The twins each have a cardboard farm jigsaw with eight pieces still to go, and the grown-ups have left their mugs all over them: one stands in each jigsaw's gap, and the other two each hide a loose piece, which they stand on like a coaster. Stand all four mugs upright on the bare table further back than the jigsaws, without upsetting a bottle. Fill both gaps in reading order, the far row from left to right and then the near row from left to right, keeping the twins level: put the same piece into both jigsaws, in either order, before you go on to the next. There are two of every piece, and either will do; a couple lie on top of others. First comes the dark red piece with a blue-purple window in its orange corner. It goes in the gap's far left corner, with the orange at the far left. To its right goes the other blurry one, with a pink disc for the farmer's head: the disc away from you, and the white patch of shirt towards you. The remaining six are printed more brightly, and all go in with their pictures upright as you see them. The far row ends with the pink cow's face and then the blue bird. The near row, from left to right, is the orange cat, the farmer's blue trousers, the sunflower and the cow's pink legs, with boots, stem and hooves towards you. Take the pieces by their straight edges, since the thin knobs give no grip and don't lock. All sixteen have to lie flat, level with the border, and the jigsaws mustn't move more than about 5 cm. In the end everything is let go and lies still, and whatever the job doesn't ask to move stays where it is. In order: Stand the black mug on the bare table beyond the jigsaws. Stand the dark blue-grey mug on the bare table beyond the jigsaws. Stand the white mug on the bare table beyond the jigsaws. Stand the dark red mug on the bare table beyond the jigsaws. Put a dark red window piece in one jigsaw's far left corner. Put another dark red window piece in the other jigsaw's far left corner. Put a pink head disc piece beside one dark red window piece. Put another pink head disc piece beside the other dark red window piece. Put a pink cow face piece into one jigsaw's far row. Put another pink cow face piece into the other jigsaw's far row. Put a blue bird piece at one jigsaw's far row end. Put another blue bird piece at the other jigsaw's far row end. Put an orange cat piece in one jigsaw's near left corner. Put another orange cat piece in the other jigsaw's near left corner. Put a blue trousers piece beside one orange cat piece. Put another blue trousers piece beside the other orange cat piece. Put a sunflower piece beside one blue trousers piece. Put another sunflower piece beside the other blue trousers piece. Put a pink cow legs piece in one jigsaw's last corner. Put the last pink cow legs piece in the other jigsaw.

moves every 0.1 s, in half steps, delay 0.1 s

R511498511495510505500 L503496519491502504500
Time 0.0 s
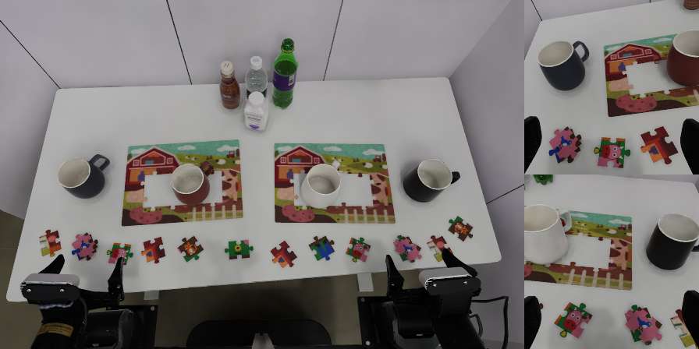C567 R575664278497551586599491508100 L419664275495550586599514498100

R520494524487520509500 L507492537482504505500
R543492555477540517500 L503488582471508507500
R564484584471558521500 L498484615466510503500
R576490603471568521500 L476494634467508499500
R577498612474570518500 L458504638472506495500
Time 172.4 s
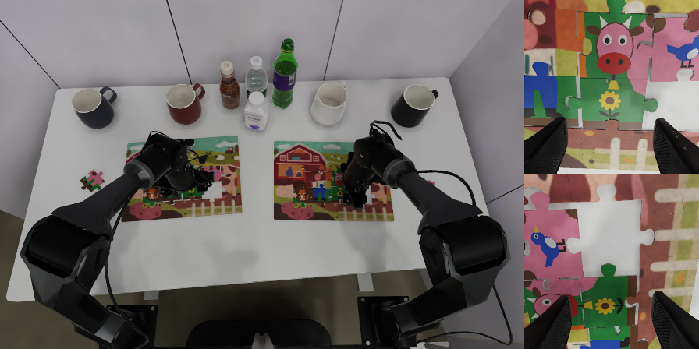C567 R557707323501600495498495400056 L453706323501600500599498510060

R602490505509430498500 L365494515507546496500
R622498502508416494500 L356502511507552496500
R626504503510410492500 L358504511507554496500
R626504507511408491500 L360504514510556494500
R626504507511408489505 L359504516512556495505
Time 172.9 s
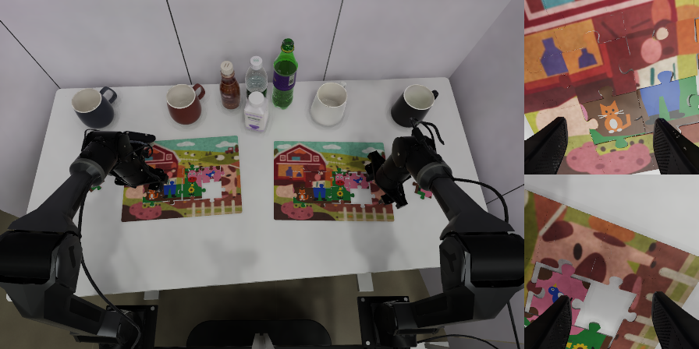C567 R578704324502600501542500409056 L424704326504600503598496480060

R626504507511406489505 L360504518514554495505
R626504507510408486500 L359504524515554498500
R626504507510408486500 L359506524513554497500
R595516509508430488500 L379516519511548499500
R565528512506450491500 L403526515509540498500
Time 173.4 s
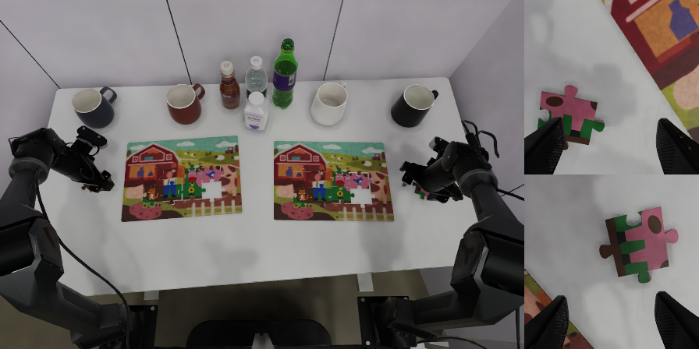C567 R604704325505599510586501450060 L393703330508599510584498446065

R530532510505474495500 L446530508505524497500
R516528509502486499500 L478528506503512497500
R507522504500494500500 L496520507501504496500
R502518499 L502512509
R500514500 L502510509
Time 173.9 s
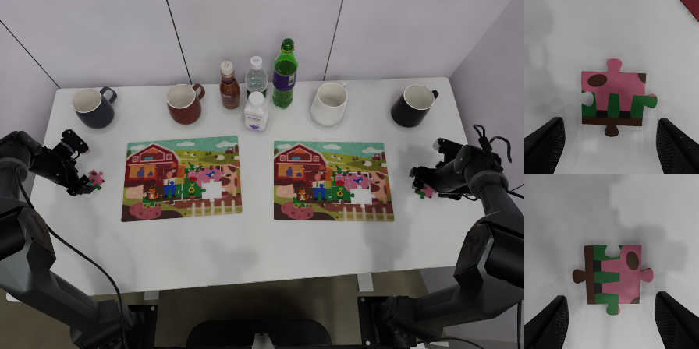C567 R609706326506599513593499464060 L383707331511599510575499434065

R502514501 L502508507
R502514501 L502508507
R502514501 L502508507
R500512500 L503506505
R501508498 L501504504
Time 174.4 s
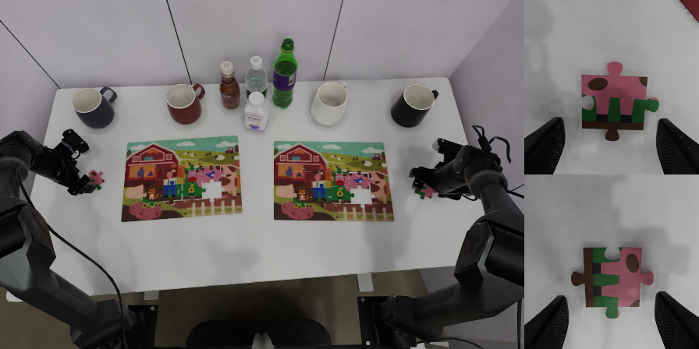C567 R610707327506599513594499465060 L383708331512599510575498434065

R501504498
hold
hold
hold
R501506498502502501500 L503506497501502502500
R501512498502504499500 L505512495501506504500
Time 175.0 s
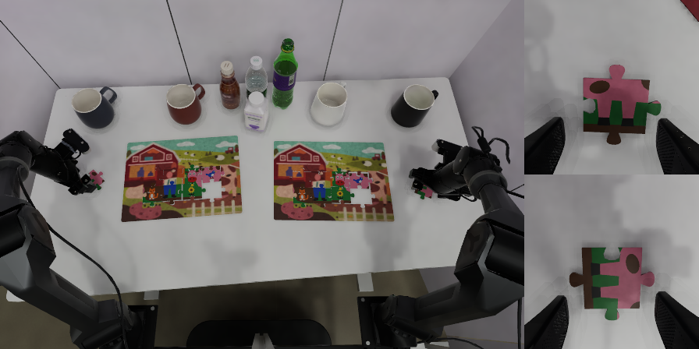C567 R610708326505599513594500465060 L383708332512599511576498435065

R501518498 L508520494501506504500
R502520501 L506522493499506502500
R502516501 L506520493
R502512501 L506518493
R502506501 L506514493
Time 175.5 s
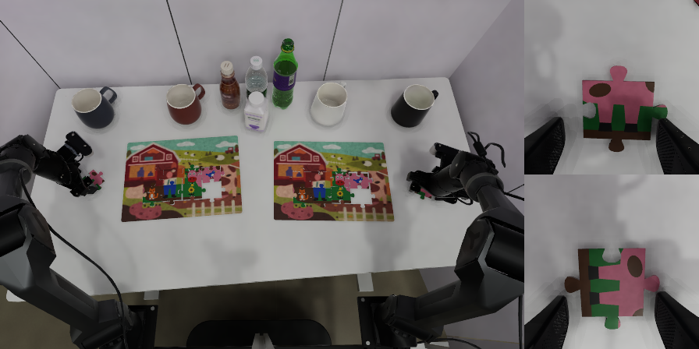C567 R610711326506599514593500464060 L383711332510599513574501433065

R502504501 L508510494
R502504499 L508506494
L508506494
L508506494
L508506494
L506504493
L505504495
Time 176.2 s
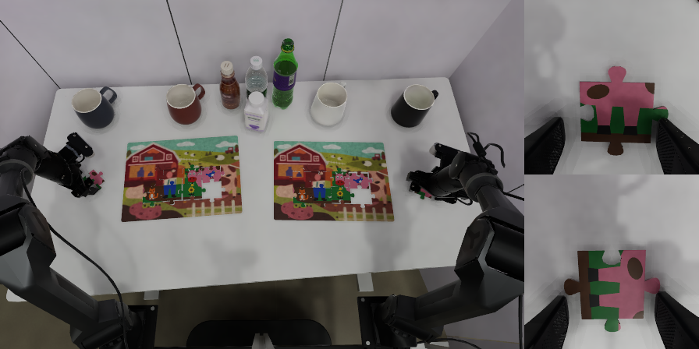C567 R610712326506599515593500464060 L383712332510599513574501433065

L505504495
L505504495
L504504495
L502504494
L501504496
L501504496
L501504498
L501502498
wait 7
R501502498498500499475 L501502498500500500476
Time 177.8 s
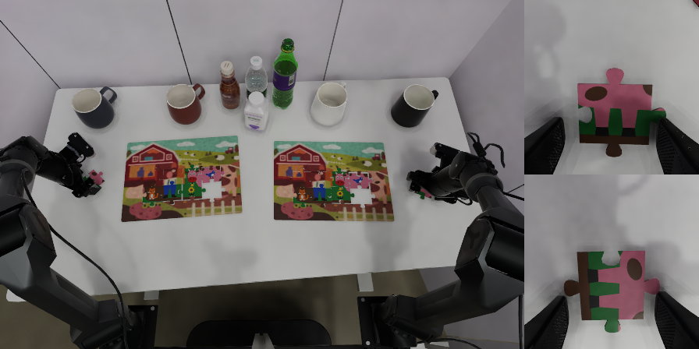C567 R610712326506599515593500463060 L384712332510599513574501432065

R501502498498500499475 L501502498500500500476
R501502496498500499486 L501502498500500500487
R499502496498498499492 L499502498500500500492
R499502496498498499492 L499502498500500500492
R499502496498498499492 L499502498500500500492
R499492496 L499488498
R499482496 L501476498
R487460494494480498490 L533458494496490499490
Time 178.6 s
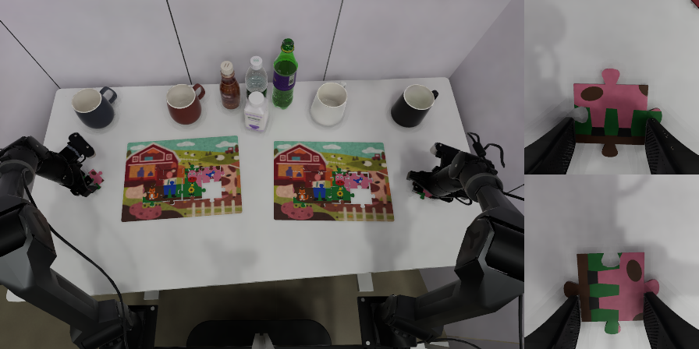C567 R610712327506599515593500463043 L384712332510599513574501432049

R476440496491462495490 L565442491496480499490
R457440497489432495490 L606444491496468501490
R443450503489410493490 L630454494498458501490
R435464503489396493490 L645468494498452501490
R432472504489392493490 L649474495499450502490
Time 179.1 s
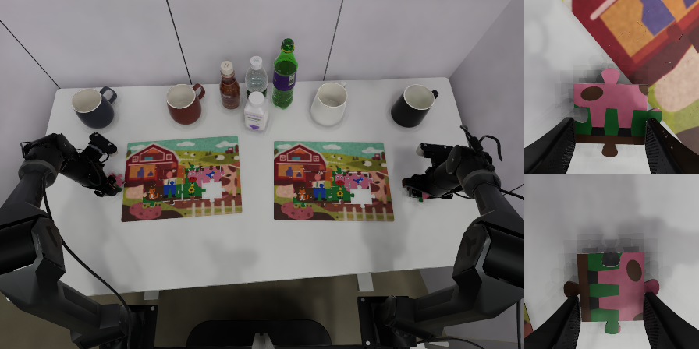C567 R604707324504600506600496498043 L403708327510599505583495444049

R432474504491390495490 L650474497501448502490
R431476502490390499490 L649474501503448503490
R431476502491390502490 L650474504503448503490
R431476504491392504490 L652474504504448501490
R431478504492392506490 L655474503504448501490
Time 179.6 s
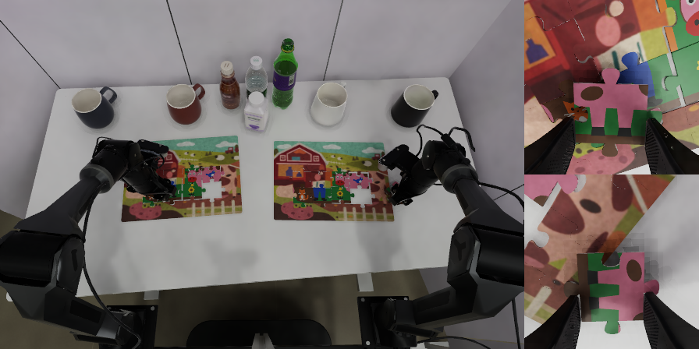C567 R590707323502600499574499567043 L436707321505600500596495473049

R429480501492392508490 L656476505504446501490
R431494502491400510490 L646484504502450501490
R433504503492408512490 L636490504502454499490
R449512505495436511490 L589500510505468497490
R464514505498460508490 L548506515507480498490
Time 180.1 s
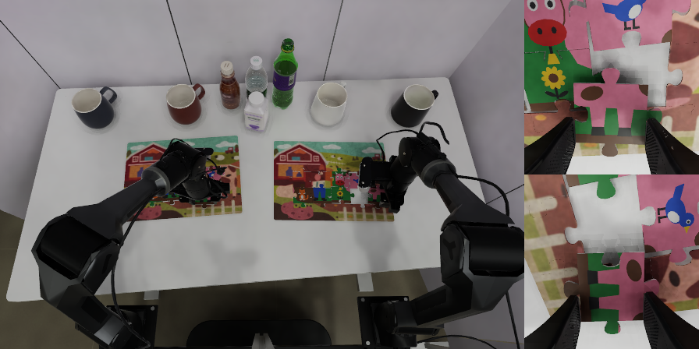C567 R579708321501600492514508599043 L465709317502600497600498504049

R477508508502482507490 L519500522509492496490
R483504508503492505490 L508498525509496496490
R484500506503496505490 L508498525507498496490
R484500504 L506496522507498496490
R484500504 L506496522507498496490
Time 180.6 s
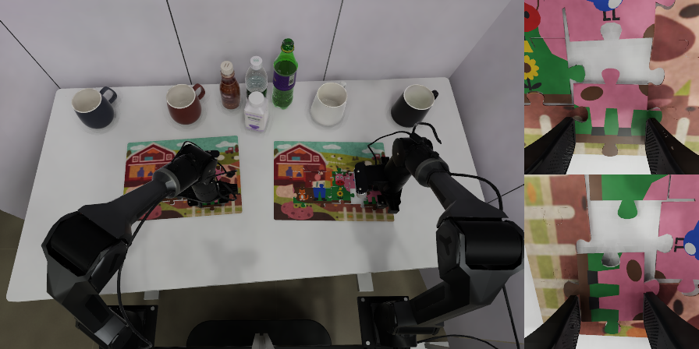C567 R577710321500600490502510599043 L468710317501600497600499509049

R484500504 L506496522507498496490
R484500504 L506498522507498496490
R484500504 L506496522507498496490
R487498503 L507496521507498496490
R492498500 L508496517505498495490
R496498499 L505496512
L504496507
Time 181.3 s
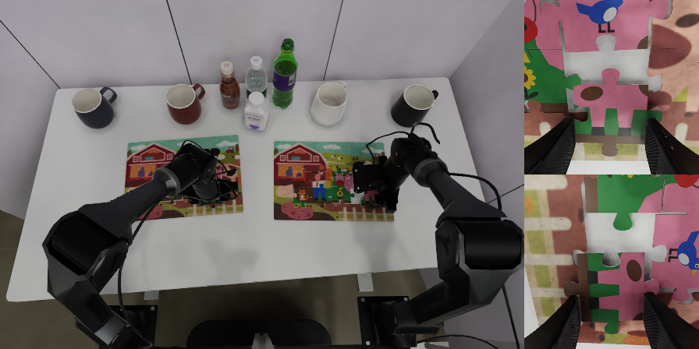C567 R575710322499600491502509600043 L468710319502600499600498509049

L501498502
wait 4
R499500502
R501500504
R500500508502502499490
R499500510
R499500512502504499490
R501498513
R501498511
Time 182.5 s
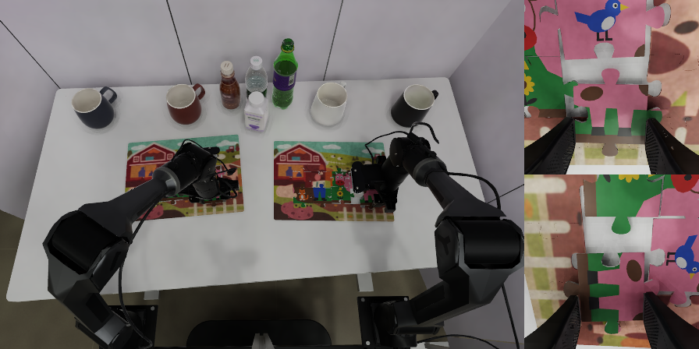C567 R574710323498600492501508600043 L468710319503600500599497510049

R502500509
R502500507
R502500507
R502500507
R503500505
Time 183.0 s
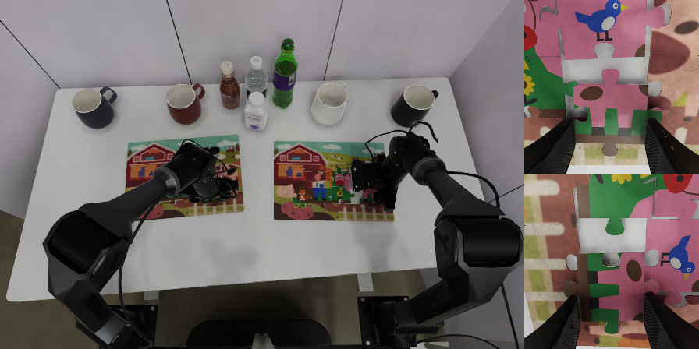C567 R574710323498600492503508600043 L468710320503600500599497510049

hold
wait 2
R499500502
R499500504
hold
hold
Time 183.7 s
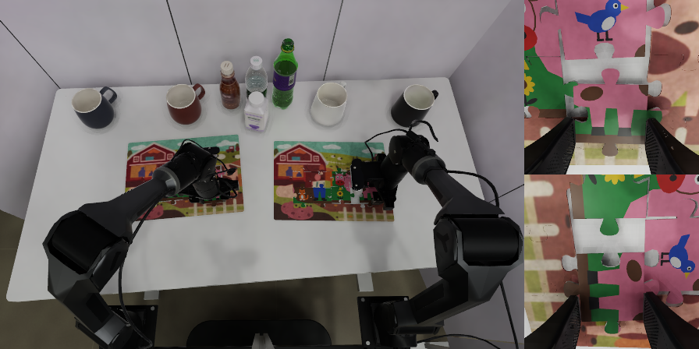C567 R574710324498600492503508600043 L468710320503600500599497510049

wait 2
R498500499 L499500502
R496500499 L499500504
R490498499 L494500507
R486498498 L492500512502498501490
R482498497 L490502520
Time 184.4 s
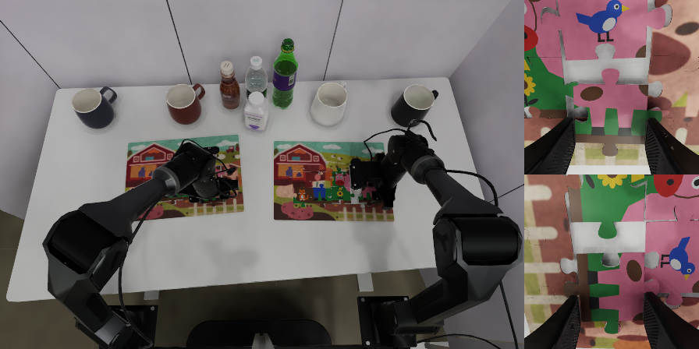C567 R573710324499600493503508600043 L468710320503600500599497510049

R478498496 L491502526
R478498496 L491502526504500499490
R481498495 L494500523
R486498496 L495500517
R493498496 L498500516
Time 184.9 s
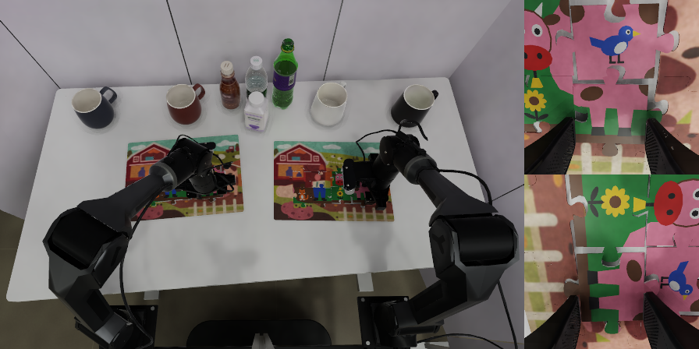C567 R569710324499600493503508600043 L466710323503600502599496511049

R497498497 L497500512
R499498498 L497500510
R499498498 L498500506
R499498498 L500500506
L500500506
L500500506
L499500504
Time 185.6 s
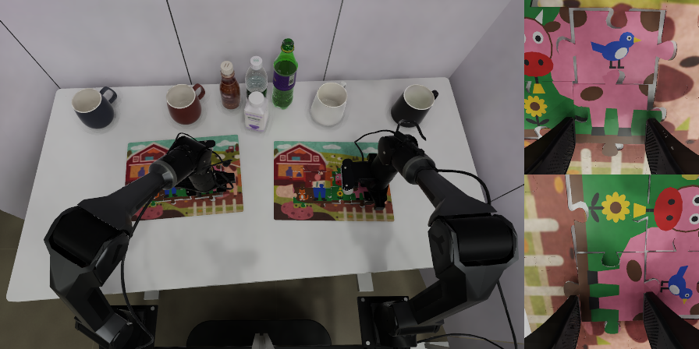C567 R569710324499600493503508600043 L466710324504600502599496511049

hold
hold
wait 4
R499498498500502500514 L500500500500500500514
R501498498500500500514 L500500500500500500513
R501498498500500500510 L500500500500500500509
